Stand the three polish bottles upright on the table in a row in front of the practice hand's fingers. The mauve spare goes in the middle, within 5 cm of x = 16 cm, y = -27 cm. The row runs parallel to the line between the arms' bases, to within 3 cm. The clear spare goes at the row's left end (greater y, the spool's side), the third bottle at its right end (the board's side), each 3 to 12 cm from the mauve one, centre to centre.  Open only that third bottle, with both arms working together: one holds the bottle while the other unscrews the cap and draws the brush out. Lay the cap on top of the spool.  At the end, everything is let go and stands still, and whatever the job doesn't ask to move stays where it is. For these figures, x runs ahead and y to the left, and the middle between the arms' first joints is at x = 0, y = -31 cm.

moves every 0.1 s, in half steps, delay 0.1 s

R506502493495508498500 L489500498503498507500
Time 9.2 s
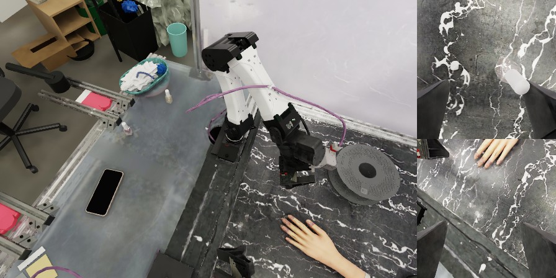C560 R524649250580546539516547413087 L571684317548585480481487403087

R512504487492516495500 L475500497508496514500
R516512485484526491494 L458486486517500532492
R519516484478534487494 L449468475523504547492
R520524496474542482487 L460442475527510564476
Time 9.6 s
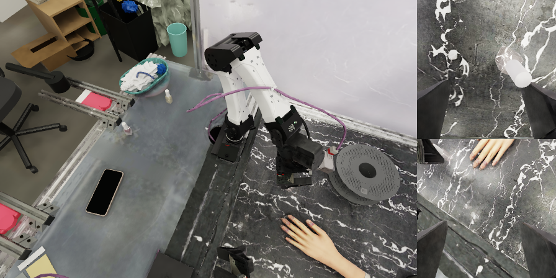C560 R524651250581547535514542410083 L567684317540590485481491402083

R523522504473548474491 L465434488532512578481
R517530521472550468483 L480440497531510574474
R514534529475550463489 L493448505529510564486
R507542534477546462483 L501466504520508540487
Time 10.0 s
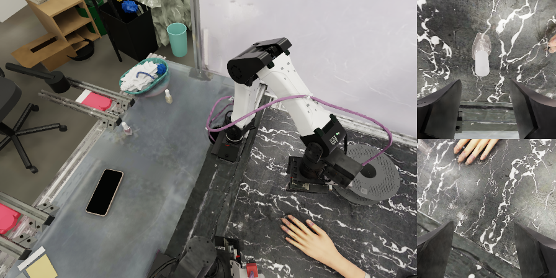C560 R522660256586548519509523403066 L568675309512599495480497402054

R503544535481542462490 L513474495511506522495
R500538528485536467488 L506484498504504511500
R501524525491528471494 L503486501503502507500
R506500528498520477494 L498490507502502506500
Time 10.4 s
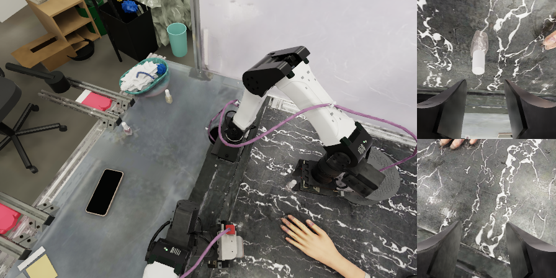C560 R519675262590543500500500400050 L570673307502600500478500402045

R507486529499512481500 L498492507
R508478516500508485500 L500492504
R508476505501506487500 L501492504
R510472498501506487500 L501494502
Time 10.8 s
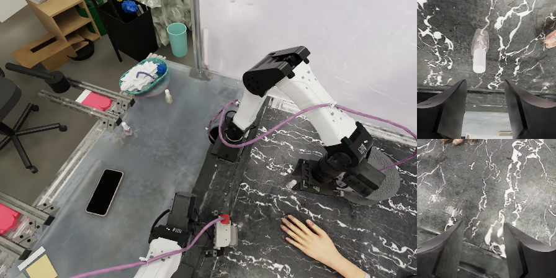C560 R519678266592540496497498400046 L570672308501600501478501402045

R510472498502506489500 L501496502
R510472498502506489500
R508474499502506489500
R508474499502506489500
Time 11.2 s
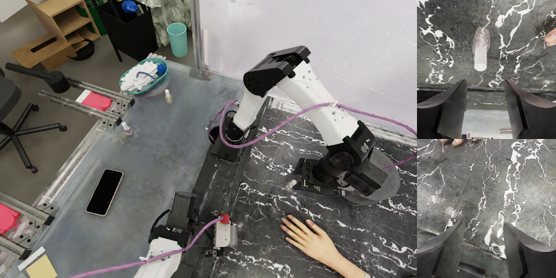C560 R519677266592539495496498400046 L570671308499600501477501403045

R506480500501504491500
R503486501
R500494500
hold
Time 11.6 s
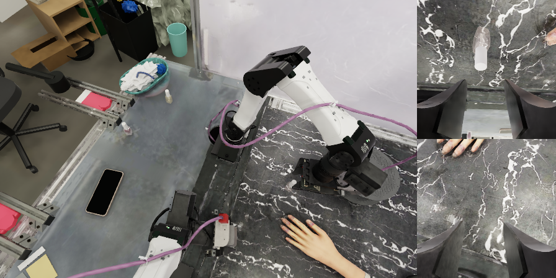C560 R520674266594534493494498400046 L570671308499600501477501403045

hold
hold
hold
hold
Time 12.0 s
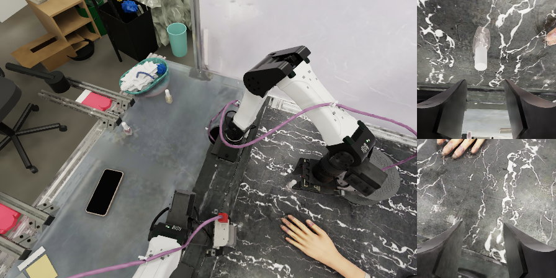C560 R520674266594534493494498400046 L570671308499600501477501403045

L503508501497500499500
L505516502496500495500
L505538502496500495500
L504560500496500495500
L494562507500500500500
L489554511503500501500
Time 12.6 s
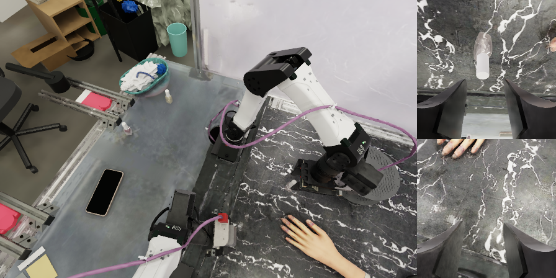C560 R520674266594534493494498400046 L570676309500600500478500402045

L492538507503500501481
L494524507500500500481
L497514503500500500486
L497514503
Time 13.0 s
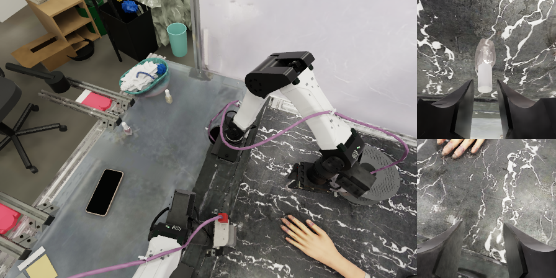C560 R520674266594534493494498400046 L569680310499600501478501402027

L495512504
L493512505
L493510505
L495508504500500500481
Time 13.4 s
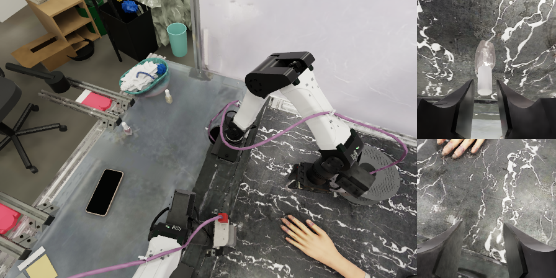C560 R520674266594534493494498400046 L569681310499600501478501402026

L498502501500500500481
L502500499499500498488
L502500499500500500493
L500500500500500500493
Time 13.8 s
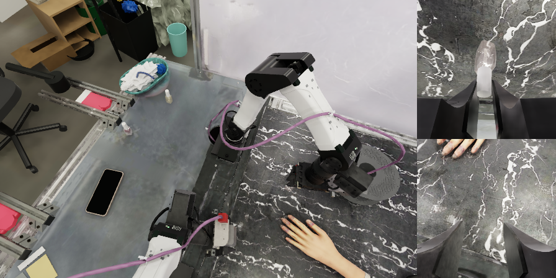C560 R520674266594534493494498400046 L569682310498600501478501402015

L502498499500500500493
R506500510508500493500 L490484508503500503490
R512498519514502486500 L481468518507500508490
R514512520517504476500 L476430516508504510490
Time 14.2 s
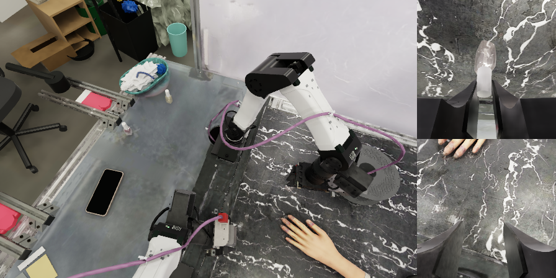C560 R520674268594534494494501400046 L569682310498600502478501402015

R515530511511506468500 L475390512507506508490
R511552489498506468500 L461384461500532500490
R507554480493506471500 L438396419494556496490
R505538474488504479500 L403434390495578498490
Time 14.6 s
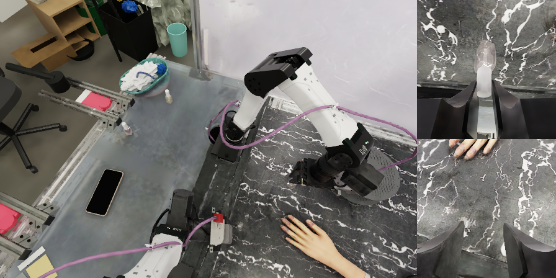C560 R521680270597526497495506400046 L567671308497600503473502404015

R503530469483504485500 L386462379497588499490
R501514470486504491500 L386486384503588501490
R501508470488504492500 L388498389508588503490
R500504472489504494500 L391500380503588501490
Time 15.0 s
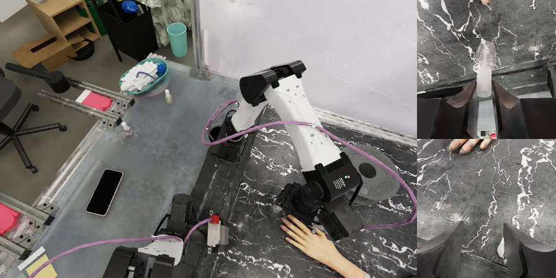C560 R521685270598521496496503400046 L550666288500600500433500426015

R500504472489504494500 L394500372497586499490
R502504471489506494500 L417534386493566498490
R502504471489506494500 L438568406490548497490
R501506474490504495500 L468578457496524500490
